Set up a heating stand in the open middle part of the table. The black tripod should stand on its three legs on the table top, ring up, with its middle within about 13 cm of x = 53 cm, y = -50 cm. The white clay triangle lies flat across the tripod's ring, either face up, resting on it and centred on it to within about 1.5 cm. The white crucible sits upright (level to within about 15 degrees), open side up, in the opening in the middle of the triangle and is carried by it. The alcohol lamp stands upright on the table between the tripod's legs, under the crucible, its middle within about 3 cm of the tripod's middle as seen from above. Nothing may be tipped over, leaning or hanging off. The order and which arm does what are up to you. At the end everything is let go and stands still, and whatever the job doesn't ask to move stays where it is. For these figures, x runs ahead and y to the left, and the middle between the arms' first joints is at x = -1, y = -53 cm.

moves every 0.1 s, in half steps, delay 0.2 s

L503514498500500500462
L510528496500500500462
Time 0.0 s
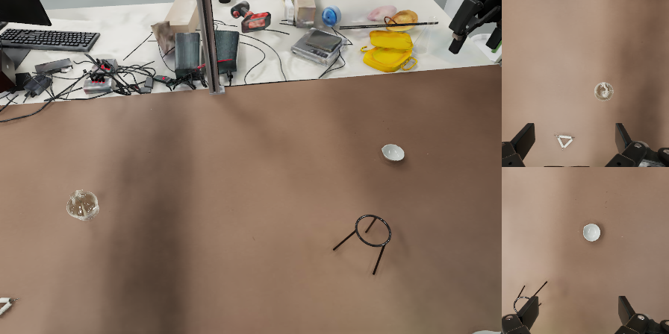C553 R611600399495600491596507526088e625534286 L359593374501600499599500513089e363535255

L521564492500500500465
L531586485502500499474
L536610482503500501483
L538616481503500501493
L539618483
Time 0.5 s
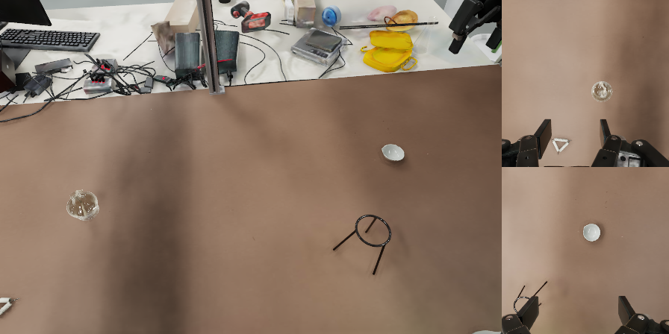C553 R611600399495600491596507526088e625534286 L363607372501600498599499513054e363534253

L537616484
L535616485
L537618484
L536618487
L536616487
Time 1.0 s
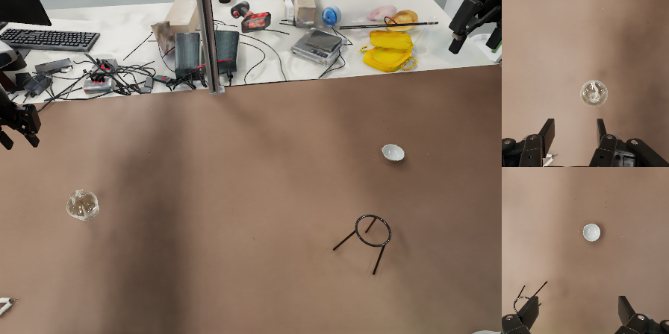C553 R611600399495600491596507526088e625534286 L373637368501600499599500513051e365534254

L529610489
L524602492
L512570497
L507544500
L501512502
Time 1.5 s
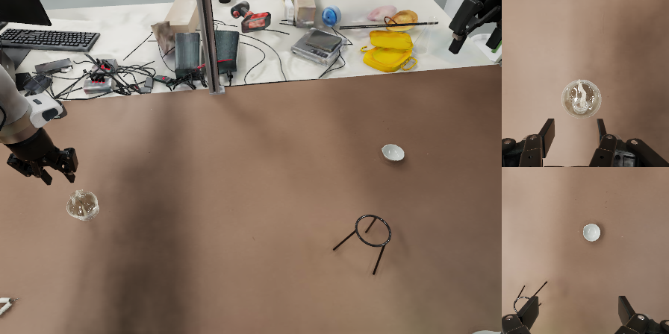C553 R611600399495600491596507526088e625534286 L380666364501600499599500513051e367537263

hold
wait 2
L500512500
L499526498
L499546498
L498554501
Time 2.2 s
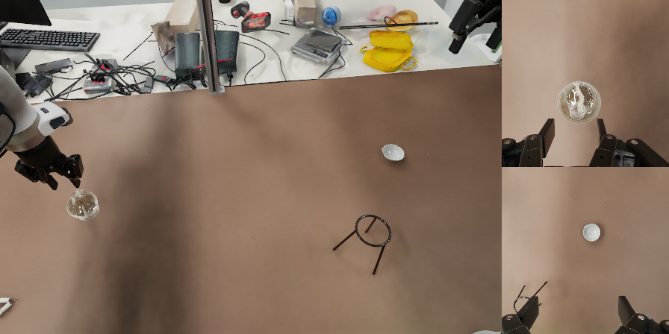C553 R611600399495600491596507526088e625534286 L381670364500600499599500513051e367538266

L497548502
L498540501
L498526501
L500520500
L500512500
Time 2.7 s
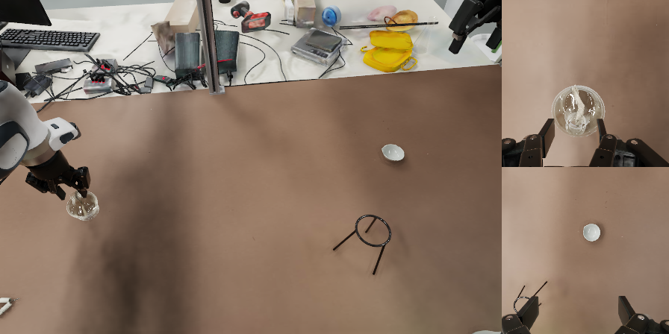C553 R611600399495600491596507526088e625534286 L380682364501600499599500513051e368541273

L500508500
L498504501
hold
hold
hold
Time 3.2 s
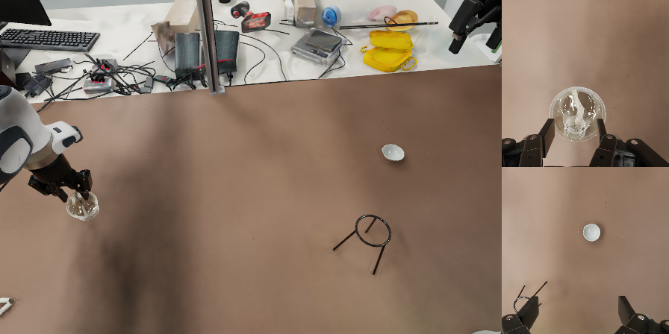C553 R611600399495600491596507526088e625534286 L380684364501600499599500513051e368542274

hold
R494508490500500500460 L500500500500500500460
R489518479502500499460 L500500500500500500460
R473540453503500498460 L500500500500500500460
R463554433503500498460 L500500500500500500462
R454570415503500498463 L500500500500500500472
R453574414504500500473 L500500500500500500476
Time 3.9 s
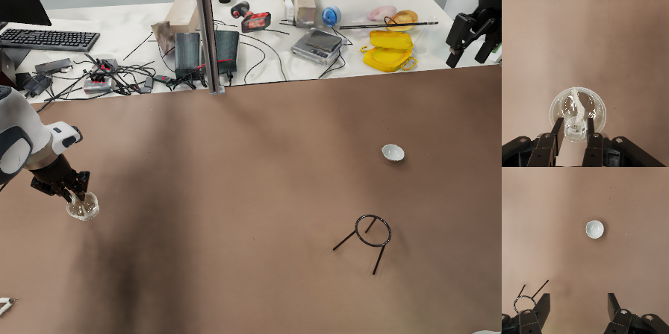C553 R608606393496600492596506526062e625533280 L380684364500600499599500513027e368542274

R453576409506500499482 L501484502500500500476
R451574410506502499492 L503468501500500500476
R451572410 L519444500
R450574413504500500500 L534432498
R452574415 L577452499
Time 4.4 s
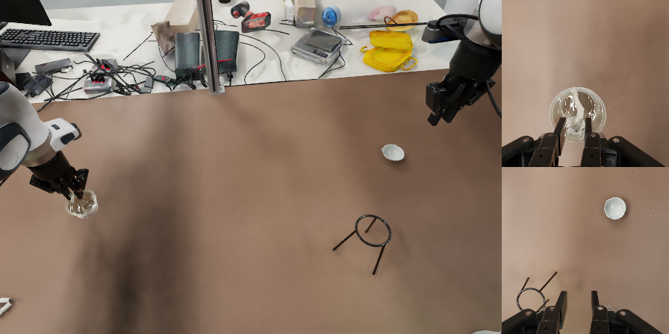C553 R595624370498600494597504526030e627533260 L381680365500600500599500513024e368542273

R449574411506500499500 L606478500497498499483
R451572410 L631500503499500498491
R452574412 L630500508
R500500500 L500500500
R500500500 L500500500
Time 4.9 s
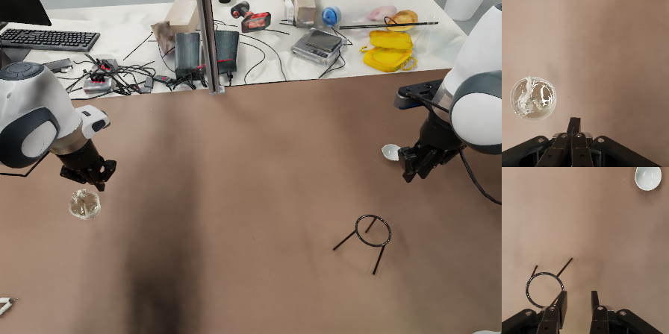C553 R583643347499600497596502527030e629535246 L405672365501600499599499512000e372540270

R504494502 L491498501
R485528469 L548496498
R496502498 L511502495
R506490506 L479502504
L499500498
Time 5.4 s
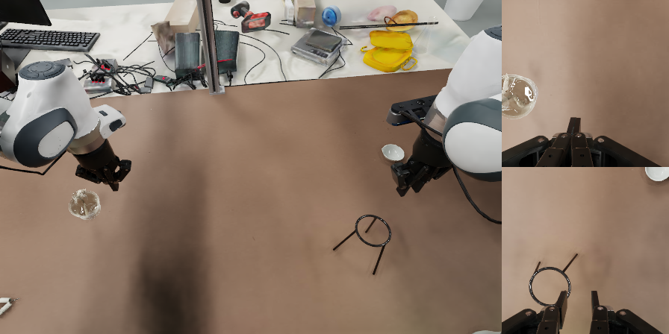C553 R581646344499600498596502526030e629536244 L409672365501600499599499512000e374541271

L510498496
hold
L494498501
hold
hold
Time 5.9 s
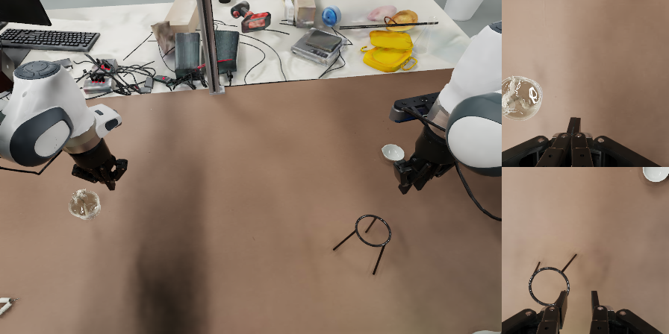C553 R582645345499600498596502526030e629536244 L408672365501600499599499513000e374541271

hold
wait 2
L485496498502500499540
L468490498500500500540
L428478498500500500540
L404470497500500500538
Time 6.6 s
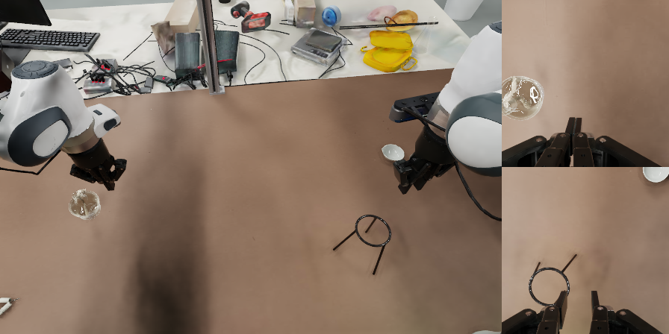C553 R582645345499600498596502526030e629536244 L406672365501600499599499513008e373541270

L400478494500500500529
L414492495500502500521
L454516498498502501512
L473528503
L495522503
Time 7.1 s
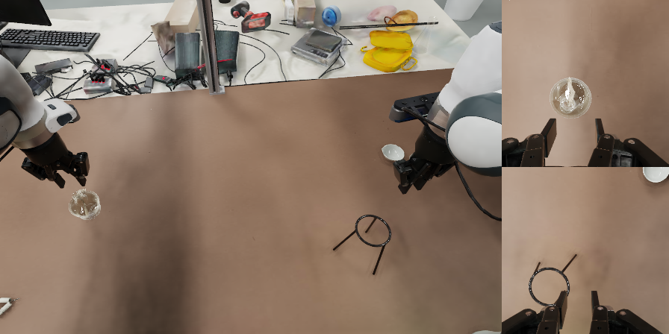C553 R582645345499600498596502526030e629536244 L385667364501600499599499512049e368538264

L498510504
hold
hold
hold
hold
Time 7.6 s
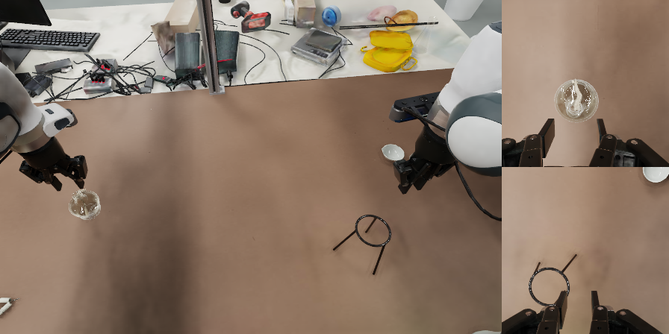C553 R582645345499600498596502526030e629536244 L383670364501600499599499512051e368539266

L495514503
L493526504
L492544505
L493552507
L496548505
L498540504
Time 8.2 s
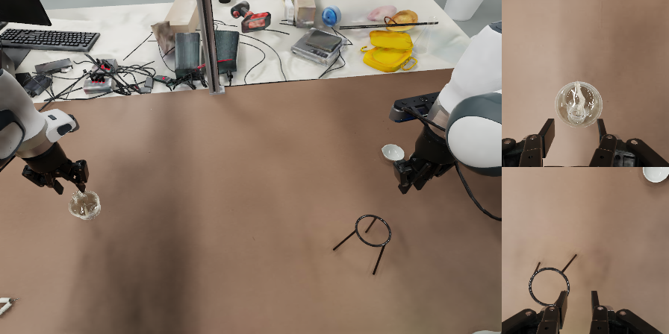C553 R582645345499600498596502526030e629536244 L382676364500600498599500512051e368540270

L499526503
L499520503
L499512503
L501508502
hold
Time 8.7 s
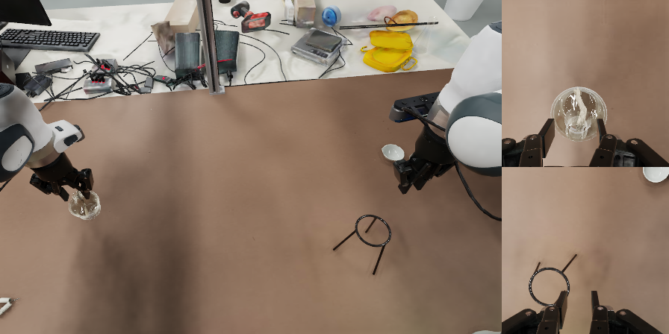C553 R582645345499600498596502526030e629536244 L381684365501600498599500512051e368543275

hold
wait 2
L501502502500498500460
L501500502500500500460
L501500502500500500460
L500500500500500500462
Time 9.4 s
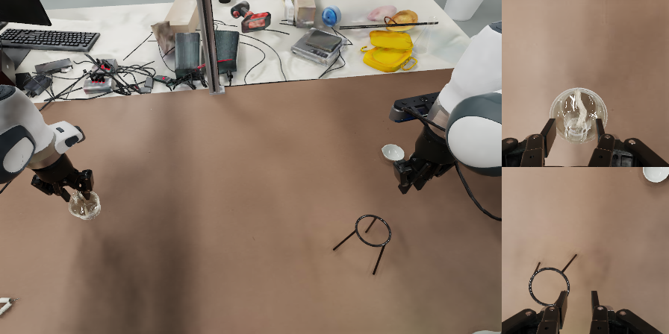C553 R582645345499600498596502526030e629536244 L381685365500600499599500512043e368543275

L500500500500500500472
L500500500500500500476
L500500500500500500476
L500500500500500500476
R494510490 L500484500
R487518480 L500468500
R477546463501500497500 L517444501
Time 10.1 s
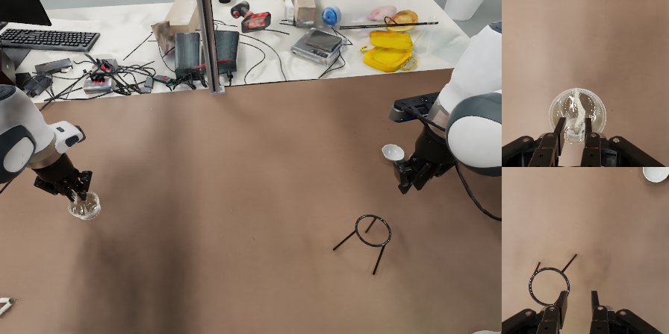C553 R581646345498600498596502526030e629536244 L381685365500600499599500512024e368543275

R472564456505500497500 L535432499
R480562468 L578452501
R493546488 L604478501
R501518502 L627498503
R499506503 L627498508
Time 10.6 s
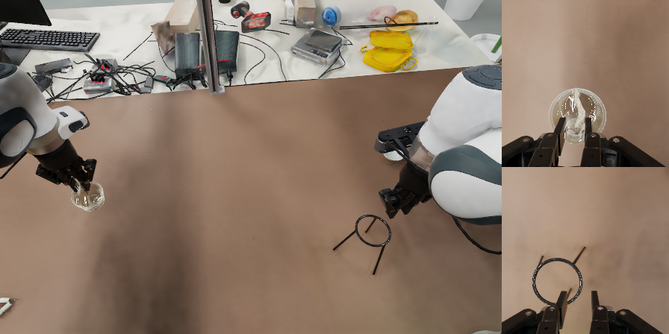C553 R576657336500600499596500527030e629536244 L392673365501600499599500512024e370540270

L626492509
L627492508
L627496508
L626496509
L626494509
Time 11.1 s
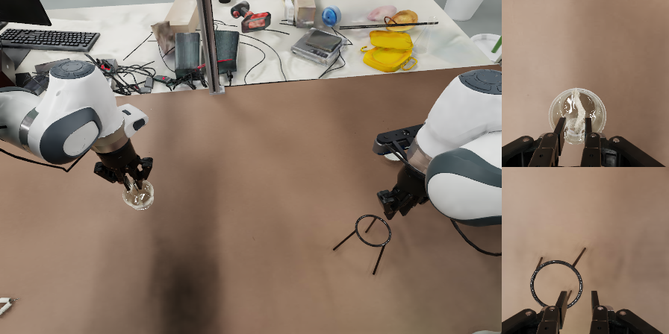C553 R576659337500600499596501527030e628535246 L426673366501600499599499512024e379545275

L627492508
L628494509
L628496509
L620502510
L610506509
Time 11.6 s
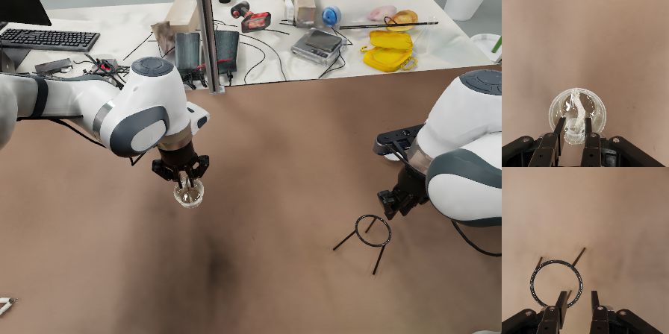C553 R576659337500600499596500527030e628535245 L459672367501600499599499512024e391554283

L571514508
L538520507
L508510505
L502498503
L501492502
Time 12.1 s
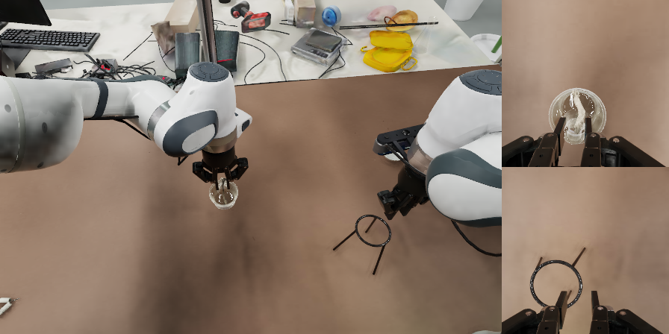C553 R576659337500600499596500527030e628535245 L479677368500600498599500512024e402565288

L500494500
L500496500
L500496500
L500496500
hold
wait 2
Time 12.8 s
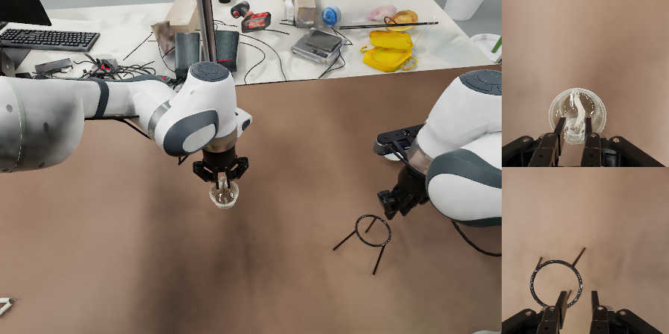C553 R576659337500600499596500527030e628535245 L479676369500600499599500512024e402565289

hold
R502512499 L500510500
R501526497 L500518500
R500546496 L501534502
R498554497 L502540503
R499550498 L501534502
R499540498 L501522502
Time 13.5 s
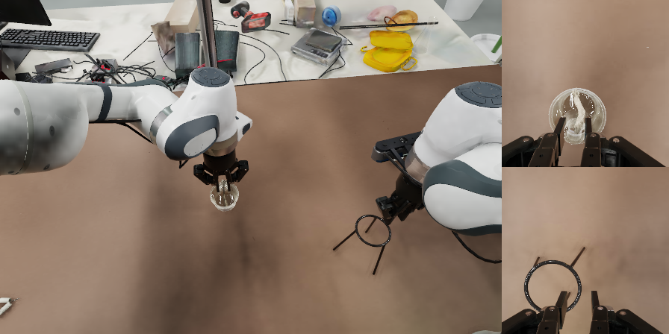C553 R577665336500600499596500527030e627534248 L479680369500600498599500512024e402566289

R497526499 L501510502
R498520501 L499508503
R498512501 L499506503
R498510501
R498504501
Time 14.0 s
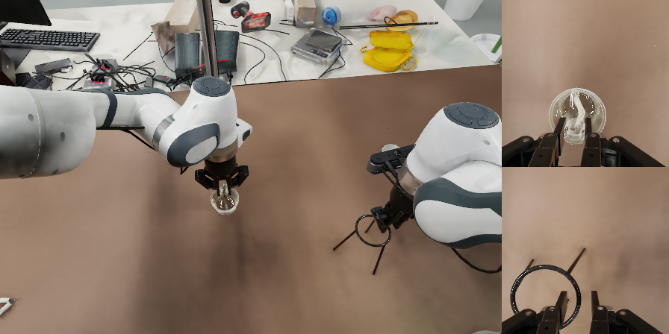C553 R577673335500600499596501527030e624533255 L479685369500600498599500512024e403568291

hold
hold
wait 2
R498500501500500500470 L500502500500500500526
R498500501500500500470 L500502500500500500526
R500500500500500500472 L500502500500500500526
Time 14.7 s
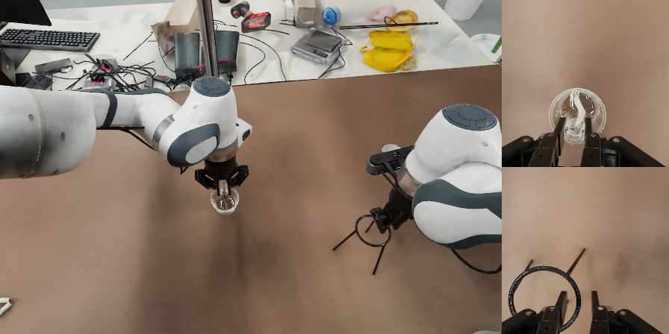C553 R577673335500600499596501527029e624533256 L479685369500600499599500512024e403568291

R500500500500500500482 L500500500500500500518
R500484500500500500490 L500482500500500500509
R498470501500500500490 L499468498
R484440505500500500490 L490440492
R470426509 L483428487
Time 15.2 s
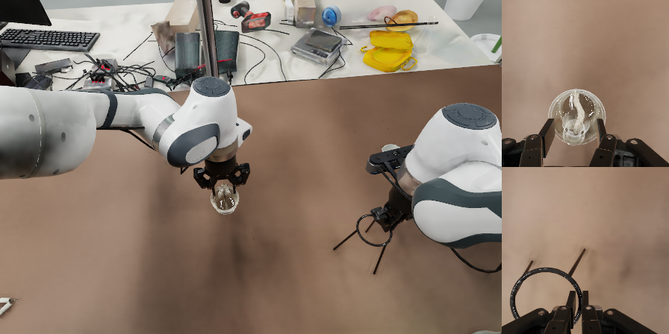C553 R576672336500600499596501527009e624533256 L479683369500600499599500512050e403567290

R432434523 L449446471497498499473
R405452536 L421476457497496499473
R384468544 L396504442498494497476
R383466547 L391506438498494497486
R386462548 L385506433496494498495
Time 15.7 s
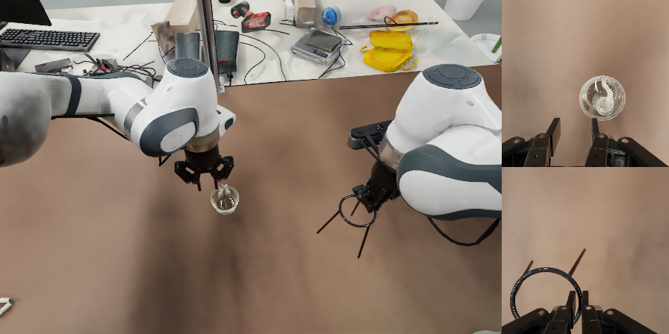C553 R561658341499600500596501527009e623533256 L467672364500600498599500515033e395555283

R384462544 L386506434497492499500
R385466546 L387508436499492498500
R386464548 L387506436498492497500
R383466547 L385506437498492497500
R380468546 L385506437496492498500
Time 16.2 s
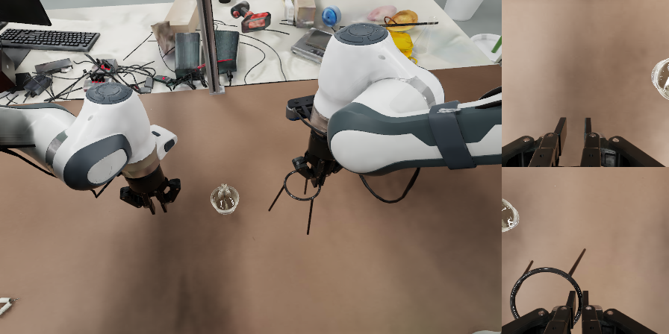C553 R531649353499600499596501527009e612535278 L438674348501600496598500522024e382542268

R380474546 L390506437497490499500
R380476546 L388506438496490498500
R388486544 L386506439498490497500
R398492540 L386506439498490497500
R433506528 L388506438499492498500
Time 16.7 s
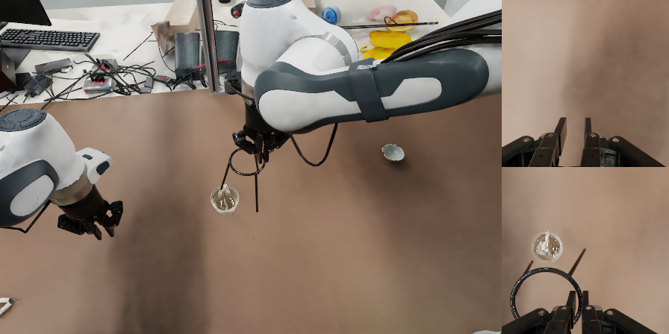C553 R500643365499600499596501526009e599544300 L408676332503600493595499531024e371535252

R462514514 L388506438497492499500
R490508504 L386506439497490499500
R496498500 L385506440497492499500
R497492499 L385506437497492499500
R499494498 L384506438497492499500
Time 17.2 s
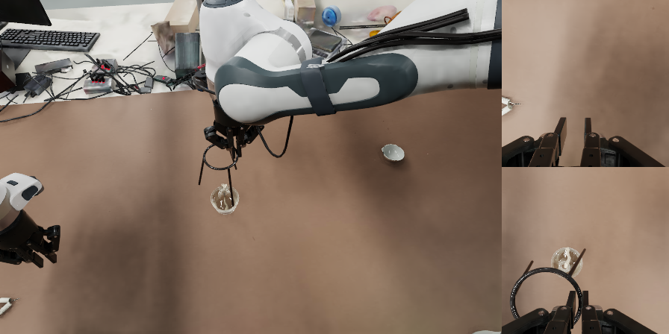C553 R488646370500600499596500526009e590554310 L379678317505599491592499539024e363533236

R501496497 L385504440497492499500
R501496497 L385506440497494499500
R501496497 L401516446497494499500
L417528453497494499500
L451534474498496501500
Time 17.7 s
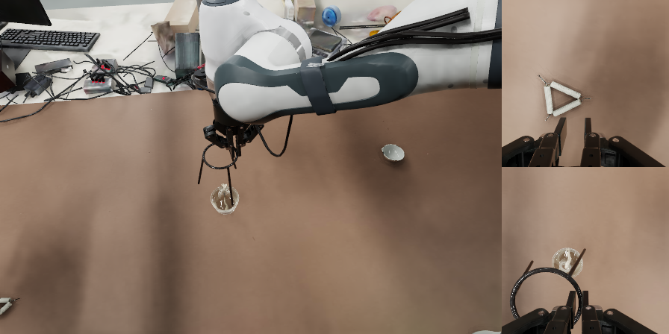C553 R488646370500600499596500526009e590554310 L350680302507599489589499546024e360533224

L474536488498496501500
L494522499
L500508500
hold
hold
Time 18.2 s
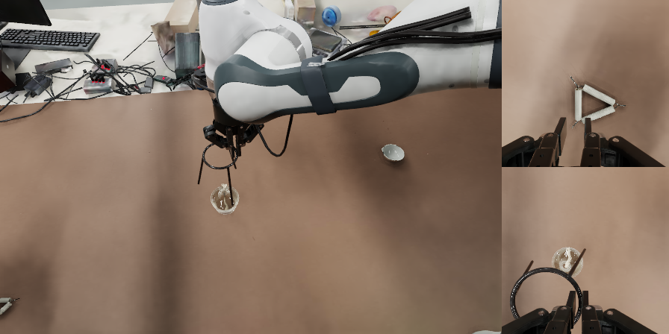C553 R488646370500600499596500526009e590554309 L340686297507599488587500550024e359533229

hold
hold
hold
hold
hold
hold
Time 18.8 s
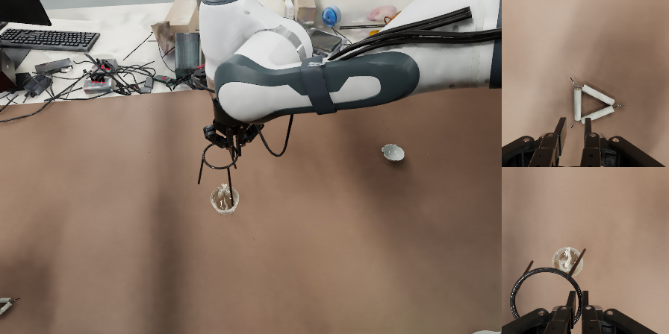C553 R488646370500600499596500526009e590555310 L340686297507599488587500550024e359533230

R496516500 L499514498
R493534500 L499528498
R493566500 L496550498500502500500
R495586503 L497558499
R497590502 L496552500499504498500
R497586502 L497542502
R497560502 L497528502
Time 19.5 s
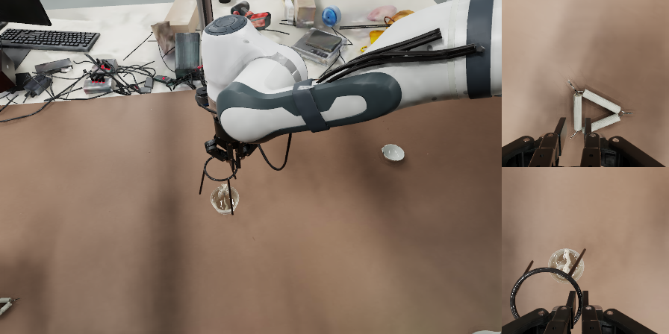C553 R487659370500600498596501527009e588557312 L340695296507599487587500549024e357533242

R497542502 L498522501
R497524502 L498514501
R498520501 L497510502
R498514501 L497504502
R499508503 L498502501
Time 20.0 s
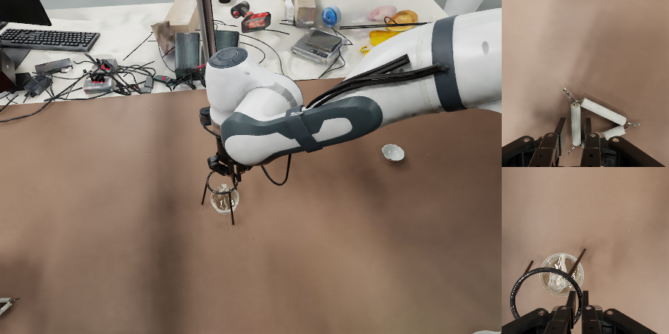C553 R487672370500600499596501527009e585562315 L340701296508599487588499548024e356535254

hold
hold
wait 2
R497502499502500499520 L499502498501500502477
R497500499500500500520 L499500498501500502477
R498500501500500500520 L499500498500500500480
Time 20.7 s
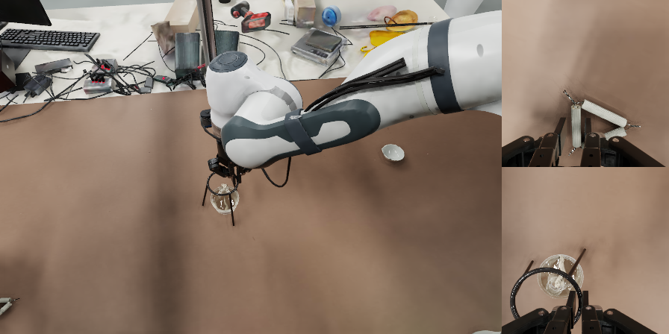C553 R487673370500600499596500527009e585562315 L340701296508599487588499548022e356535254

R501500502500500500512 L498498501500500500489
R502486499 L501484502500500500491
R501470497 L503468501500500500491
R510442501 L516440507500500500491
R521428503 L529426513
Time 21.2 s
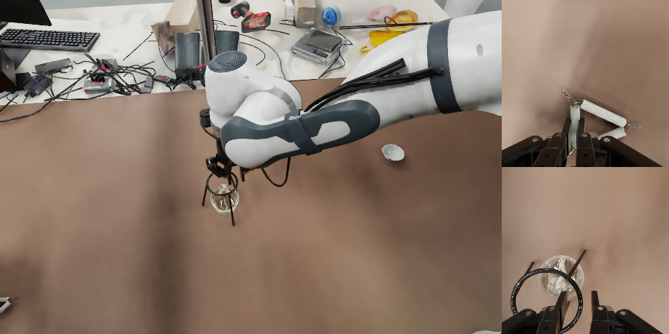C553 R487672370500600500596500526030e586561315 L340700296507599487588500548010e356535252

R554450516497500499540 L570438532
R580484523497498499540 L598456547
R608516534498498501540 L619472558
R618520537501498502540 L615470560
R624516536501498502536 L613468559
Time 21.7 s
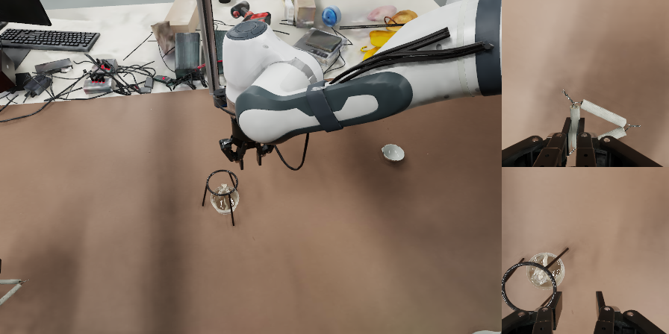C553 R499662375501600499596500527045e593554311 L355686304507599488588500547010e360533234

R621516535500496500527 L614470558
R619520536500496500518 L615470560
R619520536500498500509 L613472559
R619518536501498502500 L615470560
R619516536 L614470558
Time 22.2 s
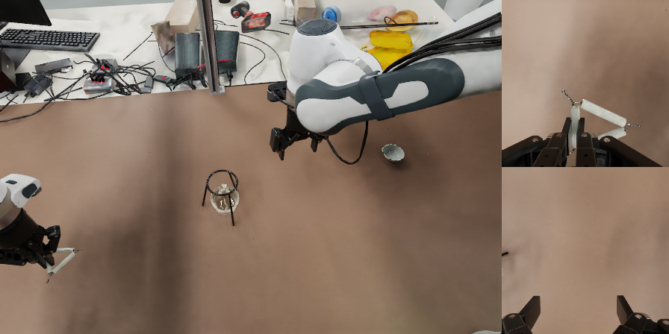C553 R530667386501600499596499529085e605547309 L385678319507599488588499547010e365533241

R619518536499496503500 L614470558
R619520536 L613470559
R619520539500496500500 L613470559
R618518537 L614470561
R618518537500496500500 L611470561
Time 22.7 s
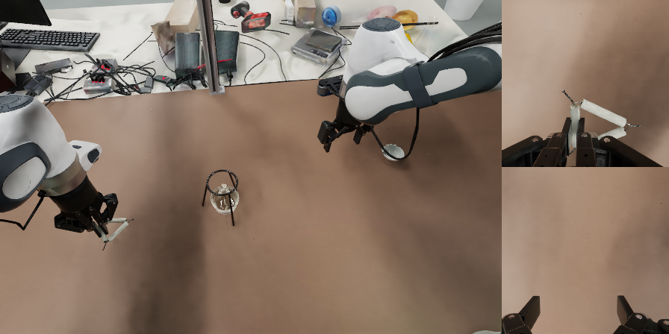C553 R562672396500600499595500531086e614545309 L414670335508599488588499547010e372535253

R619518539 L614470561
R620520541501496502500 L614470561
R615522541 L614470561
R599530535 L611470561
R585538530 L612468562
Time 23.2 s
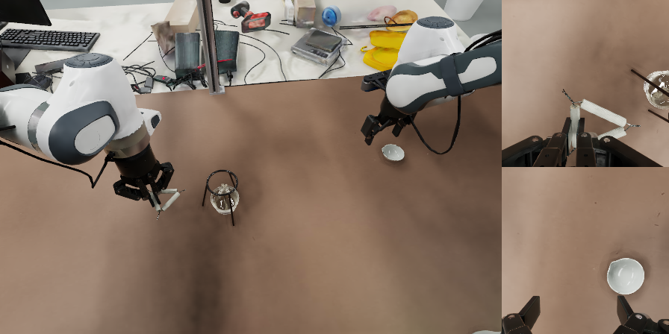C553 R594677407500600499594500534086e622546312 L444662350508599487588499547010e381542268

R545540519498496501500 L604474558
R522536510 L598484555
R502516503 L564504535
L540516522
L511512507
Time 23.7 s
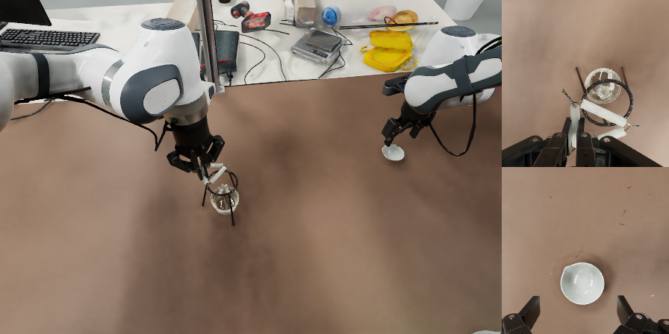C553 R609686412500600498593501536086e627550318 L470657364508599487588499547010e393553282

L503502505
L500496500
hold
hold
hold
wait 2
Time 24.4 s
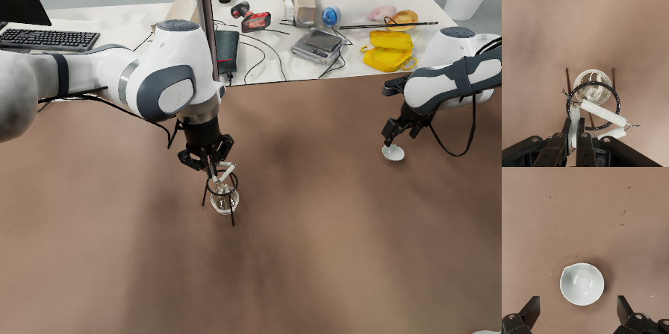C553 R609686412500600499593501536086e627550318 L473659366507599487588500548010e396558286

hold
R500514500 L500514500
R502528499 L500526500
R501548502 L500546500
R502556503 L501554502
R500550504 L501542502
R499540506 L504526502
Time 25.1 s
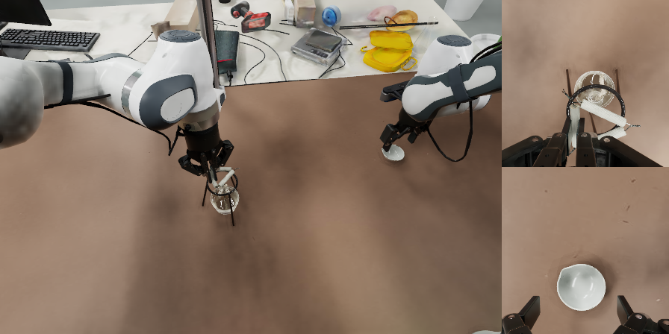C553 R609692411500600498593501536086e627552321 L473665365507599487588500548010e396559286

R499526506 L502508503
R500520504 L501506502
R500512504 L501506502
R500510504 L501506502
R498506504 L501504502
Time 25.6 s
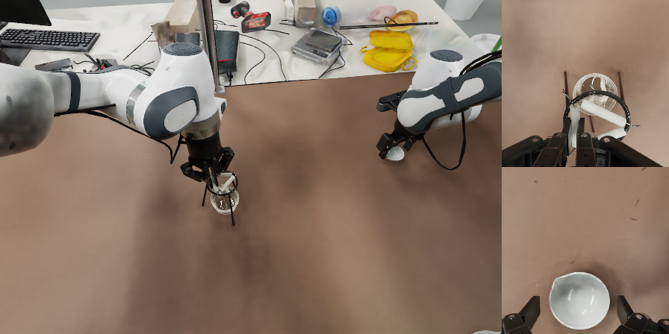C553 R609700411500600498593501536086e627557325 L473670365507599487588500548010e397560287

R498504504 L501504502
L501504502
L501504502
L501504502
L501504502
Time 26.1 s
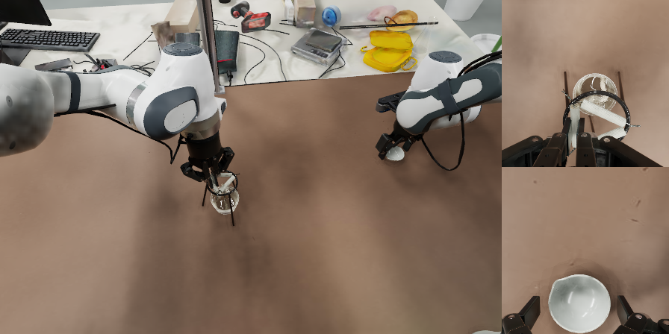C553 R609701412500600499593500536086e627557326 L473670365507599487588500548010e397560287

L501504502
L501504502
L501504502
R500500500500500500460 L501502502500500500514
R500498500500500500460 L501500502500500500514
R500498500500500500460 L501500502500500500514
R500498500500500500460 L501496502500500500505
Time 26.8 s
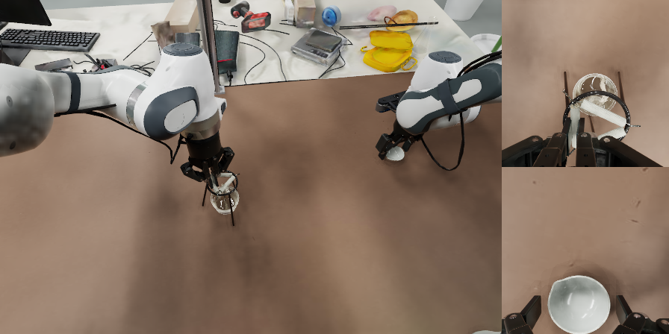C553 R609701412500600499593500536079e627557326 L473670365507599487588500548014e397560287

R499484498500500500460 L500480500
R499466498500500500460 L500466500
R482440490500500500460 L489438493
R463426483 L479422485
R422436466 L443434465
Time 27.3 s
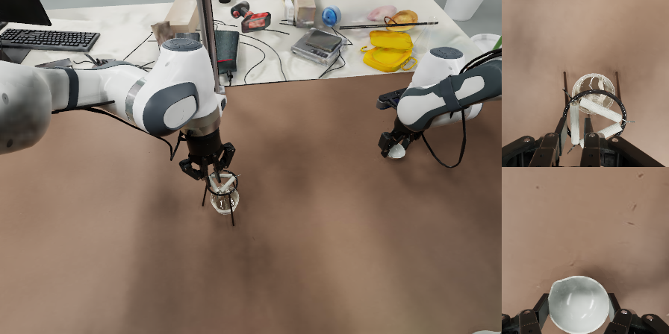C553 R609697412500600499593500536067e626555324 L473666365507599487588500547023e396558286

R394452455 L415458447
R377466450 L392482433
R380466452 L388484431
R385462456 L386482427
R383464453 L386484430
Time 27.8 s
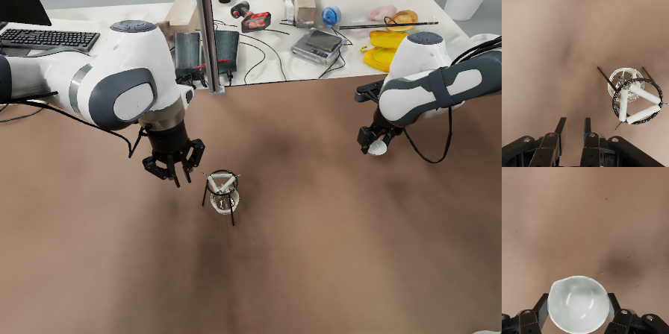C553 R585683403500600499593500536067e619548314 L455654355506599487588501548023e385545273

R380466452 L387484432
R383464455 L387484432
R383464455 L392484433
R383464455 L400484438
R383464455 L432490455
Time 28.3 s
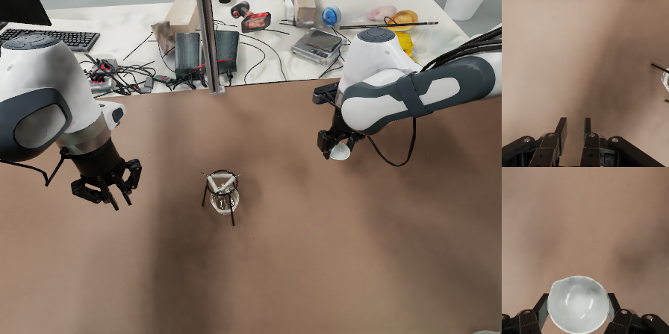C553 R554674392500600499593500536067e611545308 L425650338507599487588500548023e372534250

R382464458 L458492470
R380466459 L487498487
R380468459 L494498494
R382468458
R382466458
